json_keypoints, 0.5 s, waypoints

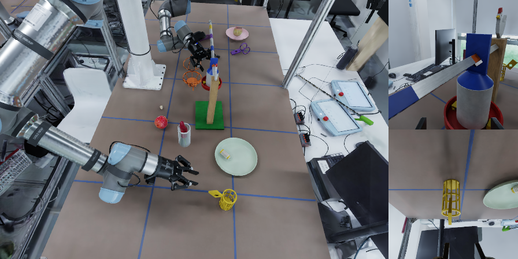R 401 -832 235, 84 -1 -54, 1 100 0, 40. L 441 -185 257, 61 -71 -35, -76 -65 0, 88. Camera 406 -1129 996, -2 57 -82, 100 7 2
{"right": {"points": [300.2, -831.1, 299.8, 401.0, -862.2, 235.3, 401.9, -802.5, 235.5]}, "left": {"points": [368.1, -99.4, 298.8, 400.1, -220.0, 257.2, 482.0, -150.3, 257.3]}}

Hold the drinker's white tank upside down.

{"right": {"points": [300.2, -831.0, 299.9, 401.0, -862.3, 235.4, 401.9, -802.4, 235.5]}, "left": {"points": [385.3, -168.5, 295.7, 417.5, -288.8, 253.4, 499.4, -219.1, 254.3]}}
